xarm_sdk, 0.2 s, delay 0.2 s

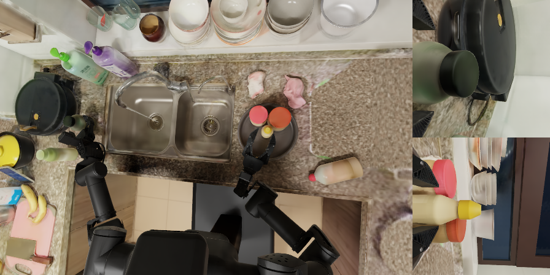R 395 -195 103, 95 -32 1, -32 -95 0, 58. L 406 734 82, 62 71 -34, 76 -65 0, 107. Camera 319 -170 1019, 5 24 -97, 7 -97 -23
right.set_servo_cartesian([394.5, -194.5, 103.3, -16.4, -89.3, 177.5])
right.set_gripper_position(457)
left.set_servo_cartesian([405.9, 733.7, 81.8, 179.7, -70.4, 49.4])
left.set_gripper_position(843)

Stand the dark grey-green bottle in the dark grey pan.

right.set_servo_cartesian([364.2, -183.7, 101.3, -0.4, -89.6, 161.8])
right.set_gripper_position(461)
left.set_servo_cartesian([412.9, 738.0, 76.1, 179.2, -70.2, 50.0])
left.set_gripper_position(396)
